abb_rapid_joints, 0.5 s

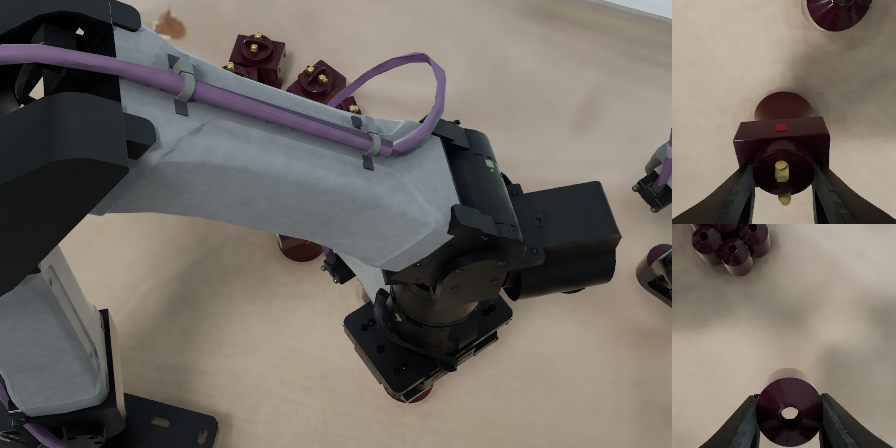R joints 0 56 35 -48 -20 -45, 206 -170 125, 34 35 -87, 75 -66 3, 28. L joints -64 93 53 -49 0 -113, 114 -5 60, 0 0 -100, 75 -66 0, 29. Camera -117 2 711, 45 12 -89, 25 -97 0
T_ROB_R: MoveAbsJ [0.0,56.0,35.3,-48.2,-20.3,-45.1], vmax, fine, tool0;
T_ROB_R: g_MoveTo 28.2;
T_ROB_L: MoveAbsJ [-63.8,93.1,52.8,-49.4,0.4,-112.7], vmax, fine, tool0;
T_ROB_L: g_MoveTo 29.2;

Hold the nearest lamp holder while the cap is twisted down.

T_ROB_R: MoveAbsJ [-3.8,61.1,38.0,-51.2,-25.8,-62.8], vmax, fine, tool0;
T_ROB_R: g_MoveTo 0.0;
T_ROB_L: MoveAbsJ [-63.2,92.9,53.7,-51.3,1.0,-112.2], vmax, fine, tool0;
T_ROB_L: g_MoveTo 73.6;
